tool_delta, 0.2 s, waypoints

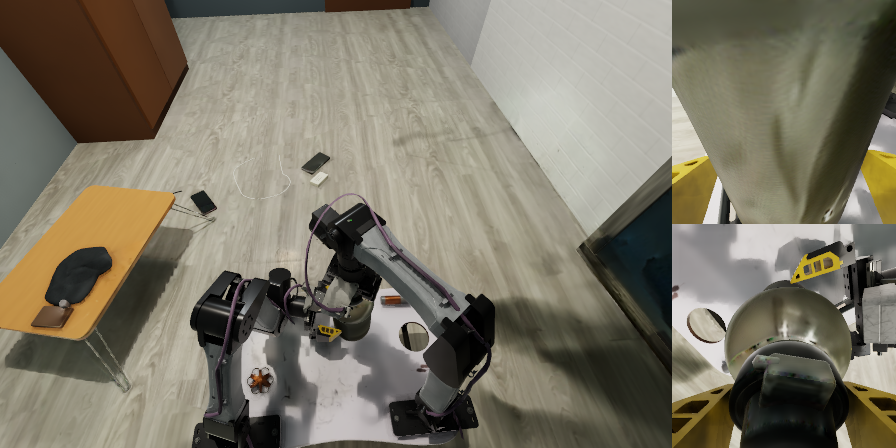R 22 663 334, 1 100 1, -92 1 40, 65. L -7 808 339, 99 5 -16, -16 1 -99, 94. Camera 881, -2 78 62, 100 2 0

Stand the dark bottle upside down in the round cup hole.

R499501498499500500459 L498499500501499496485
